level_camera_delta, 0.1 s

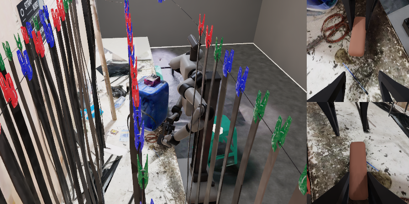R 82 1314 1481, -34 32 -88, -94 -16 30, 23. L 71 1294 1389, -10 76 65, 94 29 -20, 46. Camera 1405, 0 56 83, 100 0 0

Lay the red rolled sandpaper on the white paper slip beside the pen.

R500502493503496501477 L499496505499503502501
